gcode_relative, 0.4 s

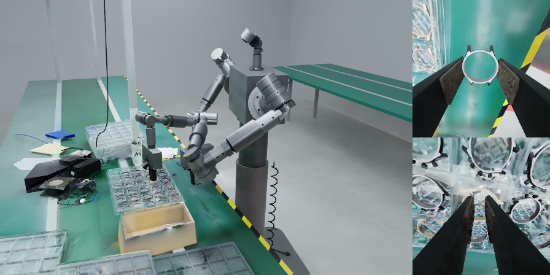R 505 -69 24, 0 1 -100, 32 -95 -1, 13. L 308 86 72, -1 0 -100, -94 -33 1, 43. Base. Head -15 52. Camera 555 1594 837, -17 -92 -34, -98 19 0

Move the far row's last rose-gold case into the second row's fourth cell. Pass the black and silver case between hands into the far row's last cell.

T1 G91 G1 X-1.3 Y-1.7 Z-7.6 A-0.3 B0.2 C-0.1 S22.0
T2 G91 G1 X0.0 Y0.0 Z0.0 A0.0 B0.0 C0.0 S32.3
